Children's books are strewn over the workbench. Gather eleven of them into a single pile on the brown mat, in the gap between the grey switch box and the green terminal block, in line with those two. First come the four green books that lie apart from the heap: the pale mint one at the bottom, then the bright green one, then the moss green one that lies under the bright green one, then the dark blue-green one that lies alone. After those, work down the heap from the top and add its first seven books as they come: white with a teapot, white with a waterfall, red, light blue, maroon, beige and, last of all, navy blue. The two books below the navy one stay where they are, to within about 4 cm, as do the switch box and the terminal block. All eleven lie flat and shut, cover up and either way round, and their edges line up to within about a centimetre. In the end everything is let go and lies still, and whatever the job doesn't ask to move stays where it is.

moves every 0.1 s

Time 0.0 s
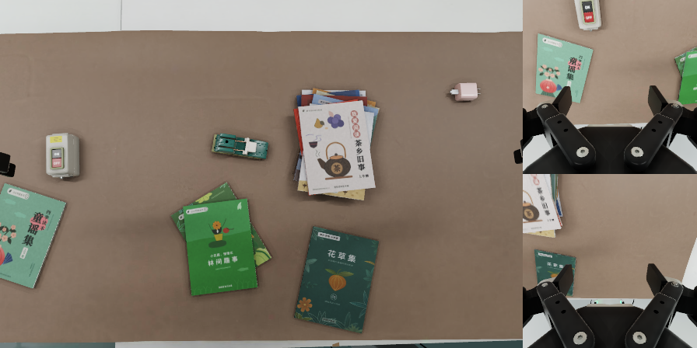C584 R613634272497600491600503499087e608578160 L387639266503599489600497500087e400578155

R496501499500500500460 L499501499500500500460
R493502499500500500460 L498502499500500500460
R482504497501501501460 L494504497500501500460
R472507495502501501460 L490506495501501499460
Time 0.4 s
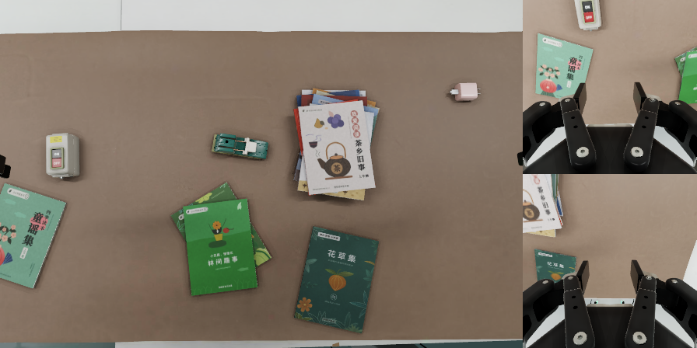C584 R612634272497600490600503499053e608578160 L387639266503599489600497500057e400578155

R460509493503502501472 L486509492501502499474
R452511489504503502479 L483511490501503499484
R458508487504503502492 L486510490502503499495
R458507485504503502500 L486509489502503499500
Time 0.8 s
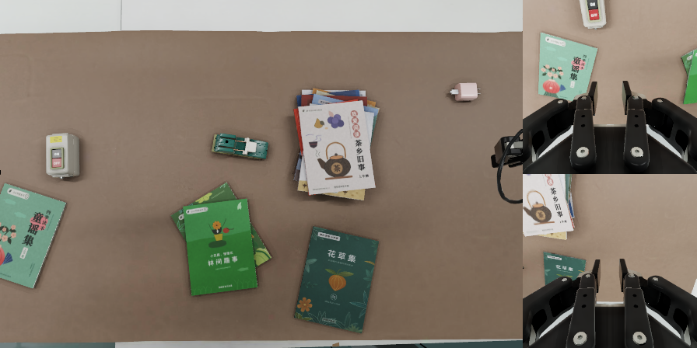C584 R600638271498600492600502499025e606577158 L383643265503599488600497499031e399578155

R457508484504503503500 L486509487503503499500
R456509484504503503500 L486509486503503499500
R454511484504503503500 L485510485503503499500
R452512484504504503500 L484511484503504499500
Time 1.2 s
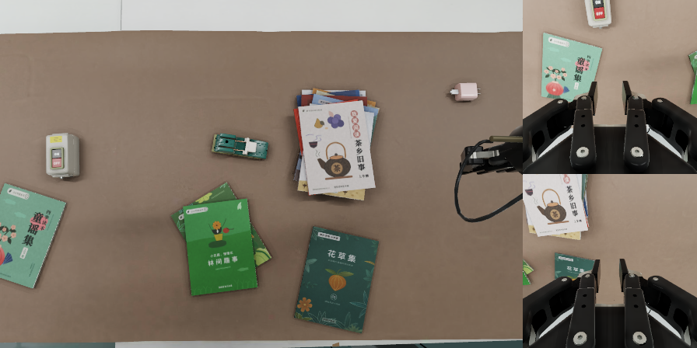C584 R588642269496600494600504498026e605576154 L379646264504599489600496497031e399578154

R451513484505504503500 L484512484503504499500
R465509486504503503500 L488508486503503499500
R465510485504503503500 L489509486503503499500
R464511485504504503500 L488510486503503499500
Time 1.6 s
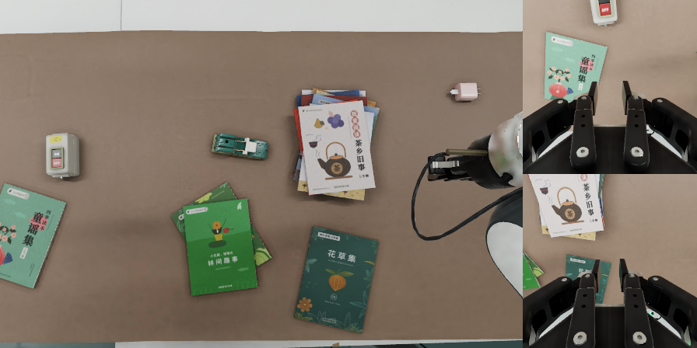C584 R577646267495600497600505496026e604576152 L375650261504599489600495495031e398577152

R458513485504504503500 L487513486503503499500
R465510486503503502500 L489510487503503499500
R464511486503503502500 L489511487503503499500
R463512486504503503500 L489512487503503499500
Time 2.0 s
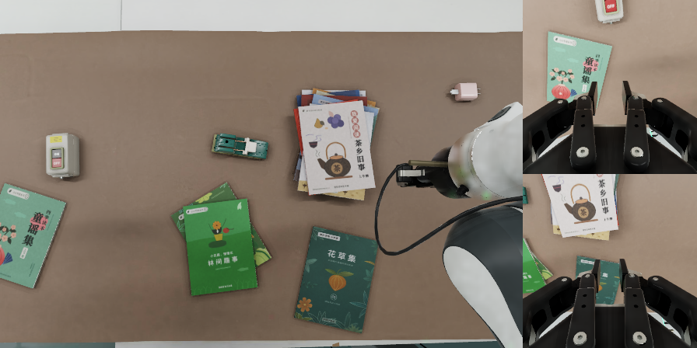C584 R567650264494600499600505495026e603576150 L371653260505599490600494494031e398577151

R458514486504504503500 L487514486503503499500
R466511486504503503500 L490510487503503499500
R465512486504503502500 L489511487503503499500
R464513486504503503500 L489512487503503499500
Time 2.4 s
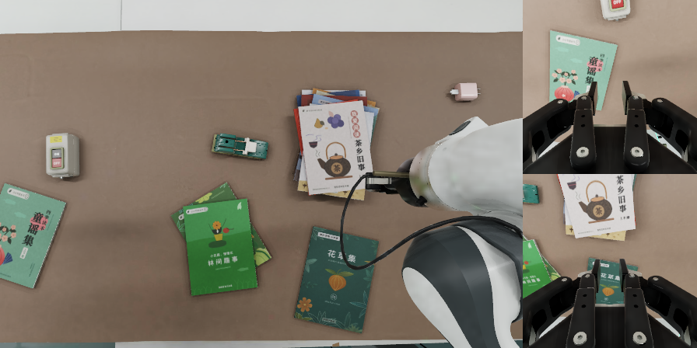C584 R555655262493600502600507494026e602576150 L367658258505599490599494492031e397577150

R459515485504504503500 L487515487503504499500
R467512486503503503500 L490512488503503499500
R465513486503503503500 L490513488503503499500
R464515488503503503500 L489513488503503499500
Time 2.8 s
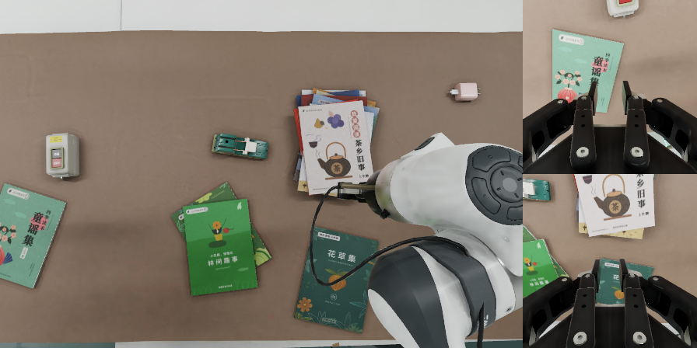C584 R545660259492600504599508493026e601576149 L364663256506599490599493490031e397577150

R459517488504504503500 L488515487503503499500
R465515490503503502500 L490512488503503499500
R463517490503503502500 L490513489503503498500
R462518492503503502500 L490513489503503498500
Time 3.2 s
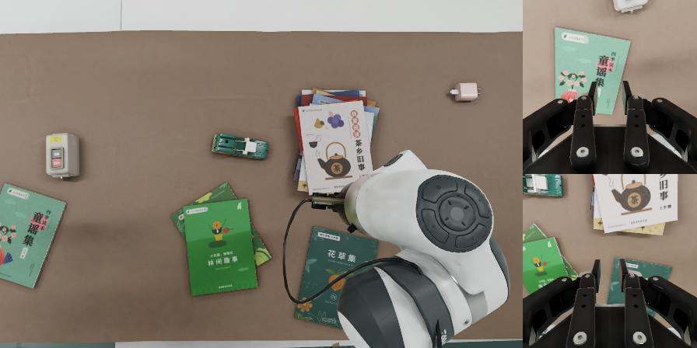C584 R535664256491599507599510492026e599576149 L360668254506599491599493488031e396577149

R458521493503503502500 L488515489504503498500
R465518495502503501500 L491513491503503498500
R464519495502503501500 L491514491503503498500
R463519497503503501500 L491515492503503498500
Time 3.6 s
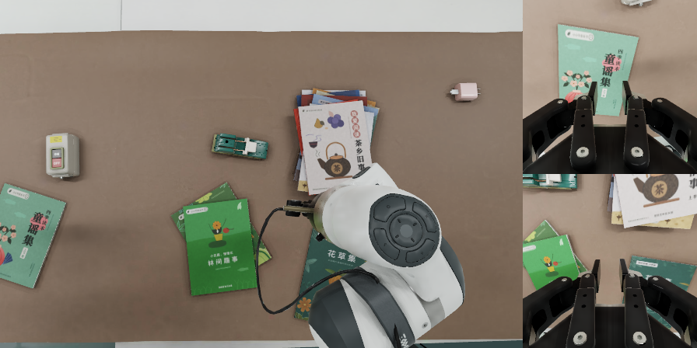C584 R524670253489599508599512490026e597576151 L356673252507599491599492486031e395577149

R459521496504503501500 L489517493503503498500
R467517497504502500500 L491514494503502498500
R465518496504502500500 L491515494503502498500
R464518496504502500500 L490516495503502498500
